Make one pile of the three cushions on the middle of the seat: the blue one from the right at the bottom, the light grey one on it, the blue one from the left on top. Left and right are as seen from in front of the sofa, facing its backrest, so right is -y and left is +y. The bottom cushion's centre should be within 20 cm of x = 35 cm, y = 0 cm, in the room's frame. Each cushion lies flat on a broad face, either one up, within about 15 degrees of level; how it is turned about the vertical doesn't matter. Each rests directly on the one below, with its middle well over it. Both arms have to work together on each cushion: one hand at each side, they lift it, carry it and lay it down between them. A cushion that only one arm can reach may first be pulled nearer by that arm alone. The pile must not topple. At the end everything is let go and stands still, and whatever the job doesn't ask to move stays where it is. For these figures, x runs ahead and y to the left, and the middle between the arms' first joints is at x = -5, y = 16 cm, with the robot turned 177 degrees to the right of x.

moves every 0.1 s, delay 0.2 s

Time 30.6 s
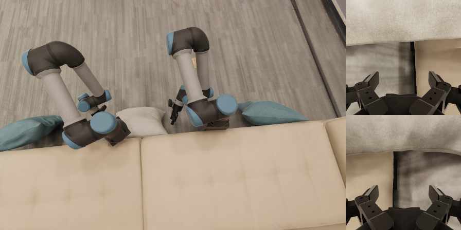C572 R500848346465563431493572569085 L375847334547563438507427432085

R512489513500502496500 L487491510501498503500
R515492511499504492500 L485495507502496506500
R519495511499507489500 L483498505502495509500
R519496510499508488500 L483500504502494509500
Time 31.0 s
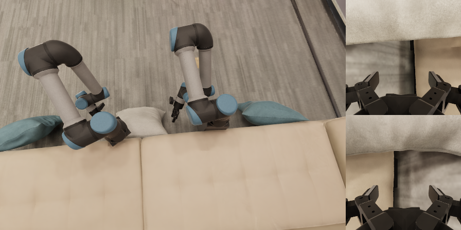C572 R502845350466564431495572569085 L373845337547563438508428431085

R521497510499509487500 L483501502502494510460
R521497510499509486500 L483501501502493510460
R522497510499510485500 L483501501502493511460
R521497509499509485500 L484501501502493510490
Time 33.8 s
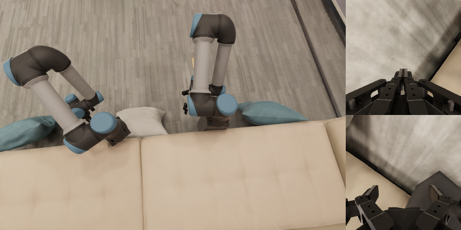C572 R538841363491579439580542543085 L347848340521590462568458439001

R523497508501511486500 L486501498502493510499
R523496508501511485500 L486502498502493510499
R524496508501511485500 L486502498502492510499
R523496507501510486500 L487502498501493510499
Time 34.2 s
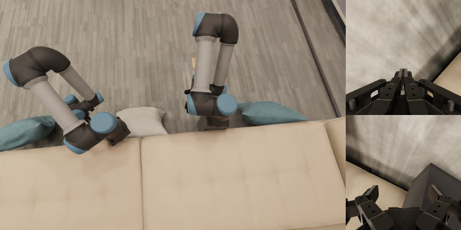C572 R543841365495580440588532536085 L343849340516592465574466442001

R523497507501510486500 L487501498501492510499
R523497507501510485500 L486501498501492510499
R524497507501511485500 L486501498502492510499
R523497507501510486500 L486501497502493510499
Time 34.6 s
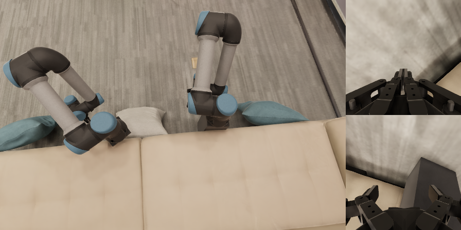C572 R548840366500580441594521528085 L340849340510594467580473447001

R523497507501511486500 L486501497502493510499
R524497507501511485500 L486501497502493510499
R525497507502511485500 L486502498502492510499
R523497507502510486500 L487501498502493509499
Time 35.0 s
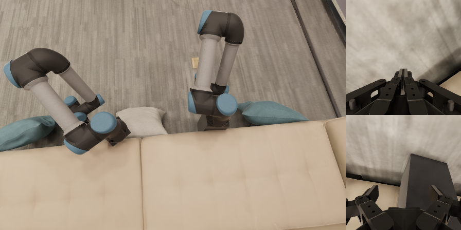C572 R554839367504580441598509520085 L336850341504595469585481451001

R524497507502510486500 L487502498502492510499
R524497506502511486500 L486501498502492510499
R525497506502511485500 L486501497502492510499
R523497506501510486500 L487501497502493510499
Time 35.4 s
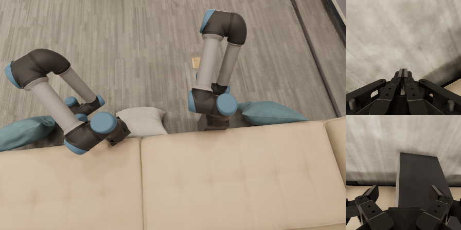C572 R559839369509580441599497511085 L333850341498596471589489456001

R524497506501510485500 L486501497502493510499
R524497506502511485500 L486501497502493510499
R525497506502511485500 L486501497502492510499
R524497506502510486500 L487501498502493510499
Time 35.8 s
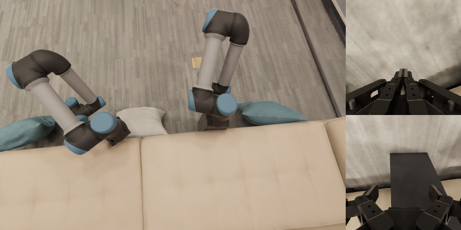C572 R564838370513579440599485503085 L329851341492596473592497461001

R525497506502510486500 L486501498503492510499
R525497506502511486500 L485501498503492510499
R526497506502511485500 L485502499503492510499
R524497505502511486500 L485502499503493510499
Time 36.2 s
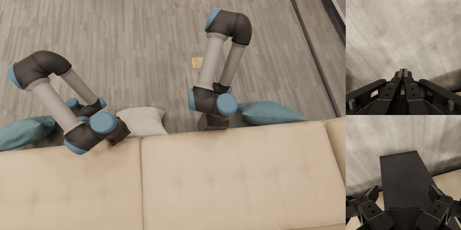C572 R570838370518578440596474494085 L326851341485596474594505467001

R525497505502510485500 L485502499503493510499
R525497505502510485500 L485501499503493510499
R526497505503511485500 L484501499503492511499
R524498504502510486500 L485501499503493510499
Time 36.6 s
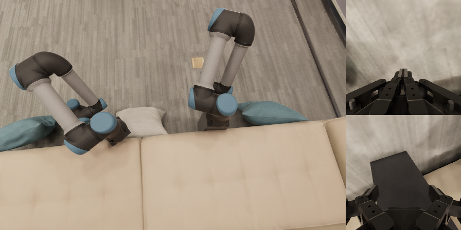C572 R575837371522576439592463486085 L322851341479595476595514472001

R525498504503511486500 L485501499503493510499
R525498503502511486500 L485501500503493510499
R525498503502511485500 L484501500503492511499
R524498502502510486500 L485501500503493510499
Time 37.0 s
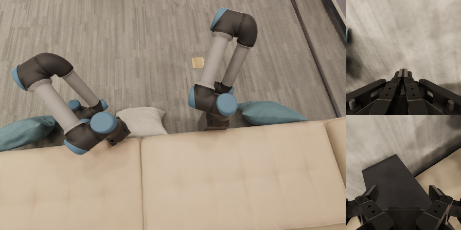C572 R581836372525575439585453477085 L319852340473593477595522478001

R524498502502510486500 L485501500503493510499
R525498502502510486500 L485501500503493511499
R525498501503511485500 L485501500503493511499
R524498501503510486500 L485501501503493510499
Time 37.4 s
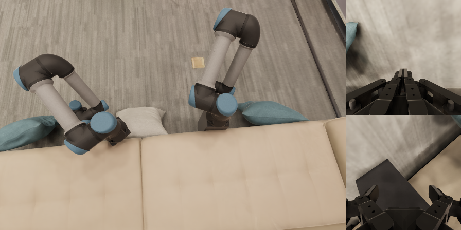C572 R587836373529573438577444470085 L315852340467591477594530485001

R524498501503511486500 L485501501503493510499
R525498501503511486500 L485501501504493511499
R525498501503511485500 L485501501504493511499
R524498501502510486500 L486501501504493511499
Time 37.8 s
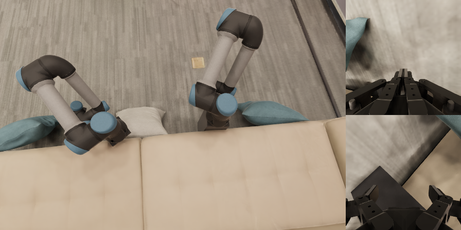C572 R592835373532571437567436462085 L312852340460589477592539491001

R525498501502510486500 L486501500504493511499
R525498501502510486500 L485501500504493511499
R525498501503511485500 L485501500504493511499
R524498500503510486500 L486501500503494510499
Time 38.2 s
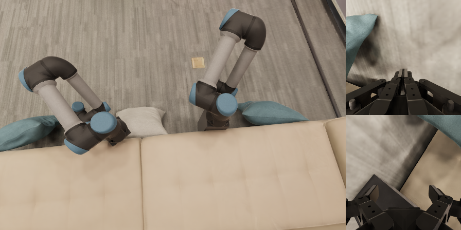C572 R598834373534568435555430456085 L308853340454586478588547498001

R524498500503510486500 L486501500503494511499
R525498500503510486500 L486501500503494511499
R525498500503510486500 L486501500504494511499
R524498500503510486500 L486501500504494511499
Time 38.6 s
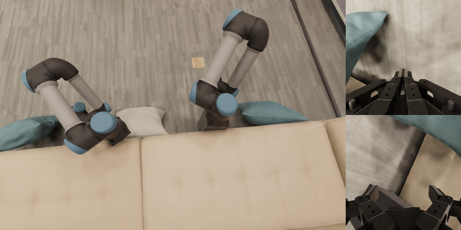C572 R604834374537565434543425450085 L305853340448582477584554504001

R523498500503510487500 L487501500504494510499
R521498500502509488500 L488501500504495510499
R520498500502509489500 L489501500503495509499
R518498499502508490500 L490501500503496509499
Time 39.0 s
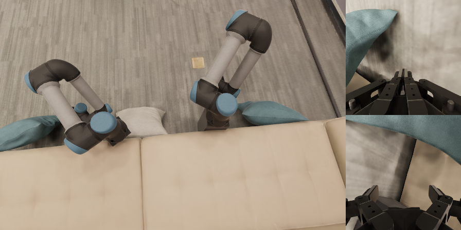C572 R609833374538563432530422445085 L301854340442578477579561509001

R516499499502507491500 L491500500503496508499
R515499499502506491500 L492500501503497507499
R512499499501505493500 L493500501502497506499
R511499499501505493500 L494500501502497505499
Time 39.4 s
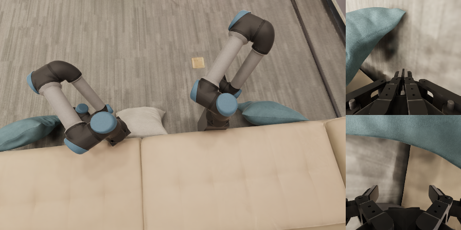C572 R613833374539561431520421442085 L299854340438575477574566514001

R510499499501504494500 L495500501502498505499
R510500499501504495500 L495500500502498505499
R509500499501504495500 L495500500502498504499
R508500499501503495500 L496500500501498504499
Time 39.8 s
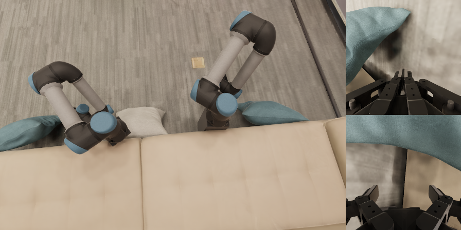C572 R616832374540559430514421440085 L298854340435573477571569516001

R508500499501503496500 L496500501501498504499
R507500499500503496500 L496500500501498504499
R507500499500503497500 L497500501501499503499
R506500499500502497500 L497500501501499503499
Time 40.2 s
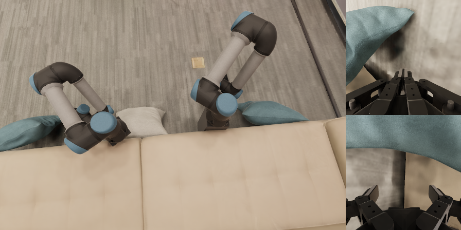C572 R617832374540559430509421439085 L297854339433571476568571518001

R506500499500502497500 L497500501501499503499
R505500499501502497500 L498500501501499503499
R505500499501502497500 L498500501
R505500499501502497500 L498500501
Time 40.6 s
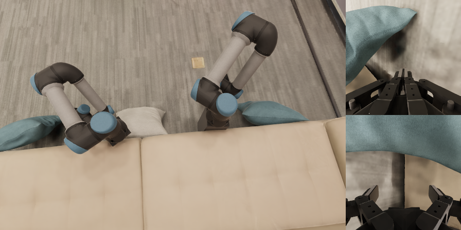C572 R619832374540558429506421439085 L296854339432569476567572519001

R505500499500502497500 L498500500501499502499
R505500499500502497500 L498500500
R505500499500502497500 L498500500501499502499
R505500499500502497500 L498500500501499502499
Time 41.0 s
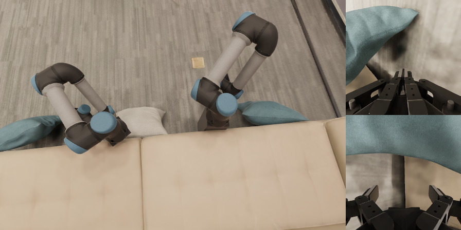C572 R620832374541557429504421439085 L295854339431568476565573520001

R505500499500502498500 L498500500
R504500499
R503500499
R502500499
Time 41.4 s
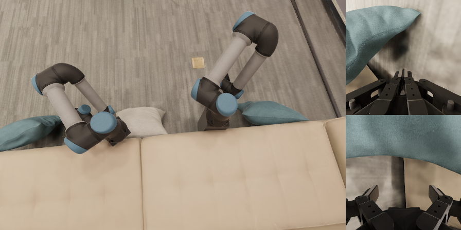C572 R620832374541557428501421438085 L295854339430567476564574521001

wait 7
R498502500499500499500 L496504500500500501499
R497504500498501498500 L492509500
R496506500497501497500 L488513500
R495508500496502497500 L486516499500499500499
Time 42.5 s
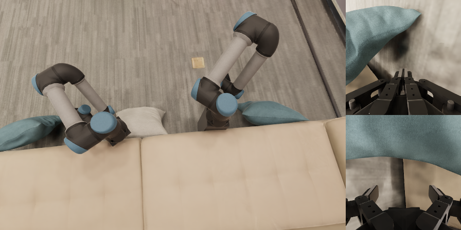C572 R621832374541556428500421439085 L294855340430567476564574521001

R495509500495502497500 L484518499
R494509500495502497500 L484519499
R494509500494502497500 L484520498
R495508501495501497500 L486518498500499500499
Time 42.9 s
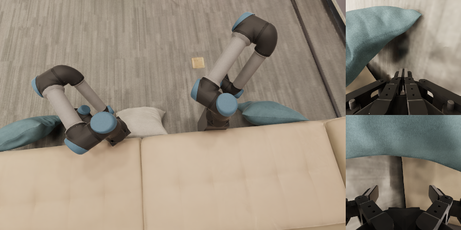C572 R620834373541552425497419442085 L291858340430567476563574522001

R497508497496501498500 L485517497
R500509494497500498500 L485517496
R502510491497500498500 L484517495
R503511489497500498500 L484518494
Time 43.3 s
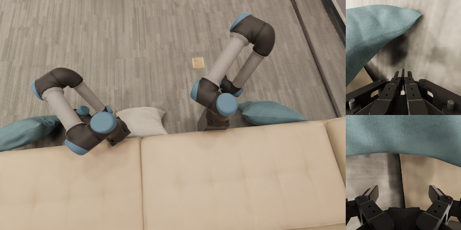C572 R619836373541548423494417445085 L287863340430567476563574522001

R504511488 L483518493
R505511487 L483519493
R505512486498501499500 L483519493
R505510488 L485517493
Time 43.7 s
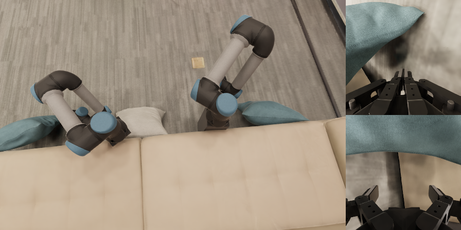C572 R620839370541546421493416447085 L283867339430567476563574522001

R505510487 L484515493
R506509487 L483513492
R507509486 L482513491
R508509486 L481512491
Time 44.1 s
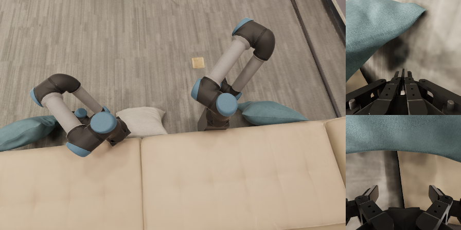C572 R621841367541545421492415448085 L279870338430567476563574522001

R508509485 L480512490
R508509484 L479512490
R508509484 L479512490
R506507486 L482511491
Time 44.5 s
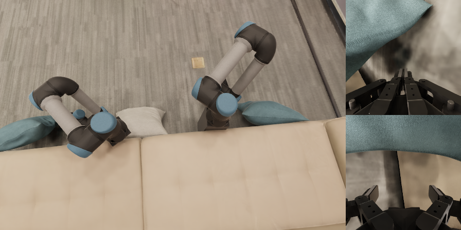C572 R623843364541545421492415448085 L275873336430567476563574522001

R510505487500501501500 L484509498
R513503489501502502500 L486507505
R517502490501502503500 L486506512
R519501491502503504500 L487505516
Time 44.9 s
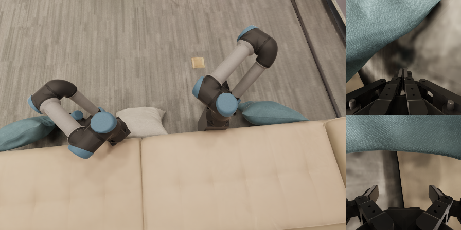C572 R625845361541545420492415448085 L270875335430567476563574522001

R521501491502503505500 L487504518
R522500491502503505500 L486503520
R518500493502502504500 L488501518
R515501493502501504500 L489500520
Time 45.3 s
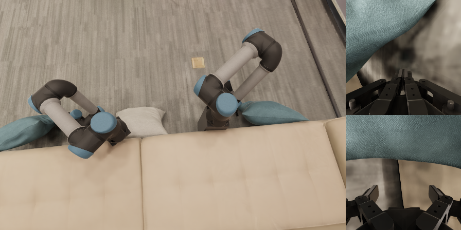C572 R630845358537548420493416447085 L268877338430567475563574522001

R513501493503500503500 L490499521
R511502492503499503500 L490498523
R510502492503499503500 L490497525
R510502491503499503500 L490497526
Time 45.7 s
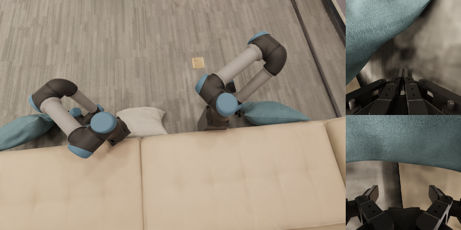C572 R634845357535550421495417445085 L266877343430567475563574522001

R509502491503498503500 L490497527
R509501491503498503500 L490497527
R507501492503498503500 L491497525
R508501492503498503500 L491497525
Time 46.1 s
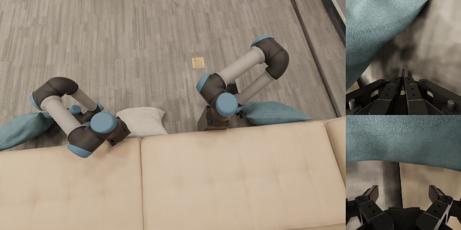C572 R636846355535553423497418443085 L264877348430567475563574522001

R509501492502497503500 L490497525
R510501492502497502500 L490497525
R510501492502496502500 L489497526
R511501493502496502500 L489497526500501500499
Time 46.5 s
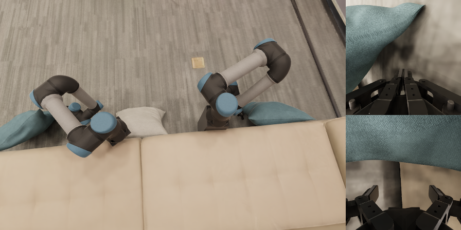C572 R638846353535555424500419441085 L263877353430567475563574522001

R511501493502496502500 L488497527
R512501493502496502500 L488496527500502500499
R511501494502496502500 L489496524
R512499494501496501500 L489496524500503501499
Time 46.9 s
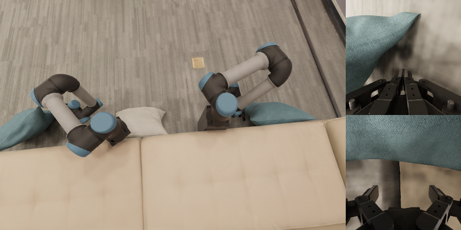C572 R641846351537557426503420440085 L261878359430567475564574522001

R513498495500495501500 L488496524501504501499
R515497495499494501500 L487497525501504501499
R516497496498494501500 L487497525500505500499
R516496496498494500500 L487498525500505500499
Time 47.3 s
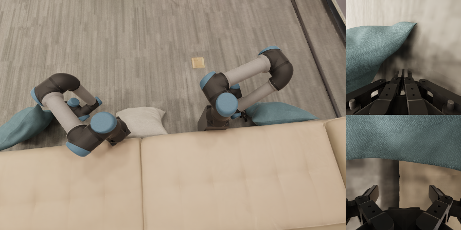C572 R643846350538558428506421439085 L259877363430567477564574521001

R517496496498494500500 L487499525500506500499
R517495496498494500500 L487500525500506500499
R515496496498494500500 L489500522500505500499
R517495496497493500500 L492501516500504500499
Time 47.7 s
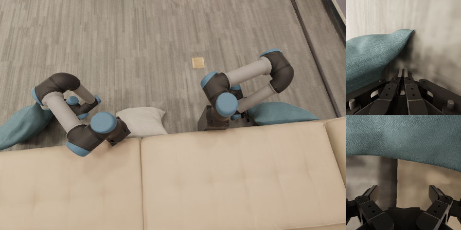C572 R648845348542557429509420441085 L255876370428567480564574518001

R518494496497492500500 L496501510
R521494495496490499500 L498501506
R522493495496490499500 L499501503
R522493495496490499500 L500501502
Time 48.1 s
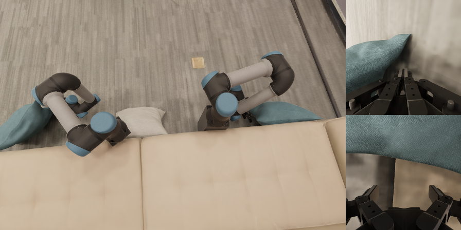C572 R652844347546555431513418444085 L253876373428567482565574516001

R523493496497489498500
R523493497497488498500
R524494498498488497500
R525494499498487497500
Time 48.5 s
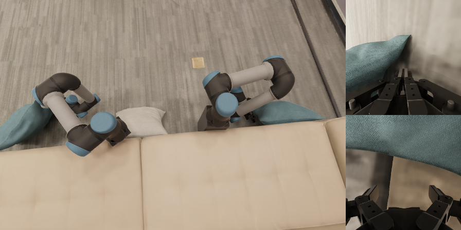C572 R656843346552553433516417447085 L253877373428567483565574516001

R523494499498488497500
R523495501499490498500
R523495503500492499500
R524496505501494500500
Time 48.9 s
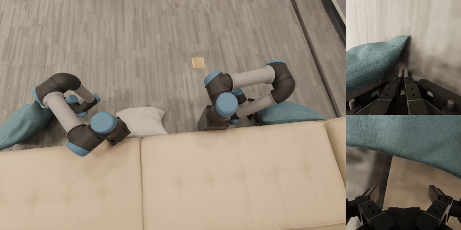C572 R663841346560550438520415450085 L253877374428567483565574516001

R524496506502495501500
R526496507503495501500
R526495508503495501500
R526495508503495501500
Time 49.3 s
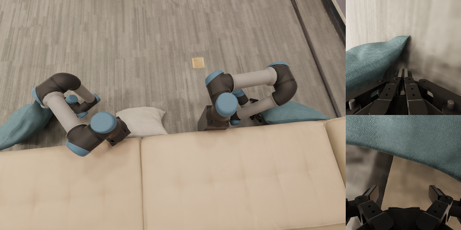C572 R668840346563551441523416451085 L253877374428567483565574516001

R523495507503496501500
R523497508503497501500
R523498508503498501500
R524499509503499501500
